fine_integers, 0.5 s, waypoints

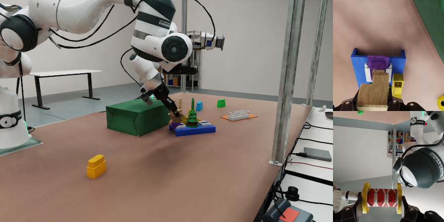R 600 -61 427, -46 89 5, -89 -46 1, 60. L 492 47 102, 34 44 -83, -81 59 -2, 41. Camera 1120 -907 397, -57 79 -24, 81 58 0
59962,-6085,42708,-15076,9229,15897,6019,49225,4694,10238,-11864,23061,3344,4091

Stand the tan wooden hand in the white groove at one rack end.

59973,-6078,42728,-15075,9277,15966,2084,49993,5072,10437,-11946,23000,3288,64
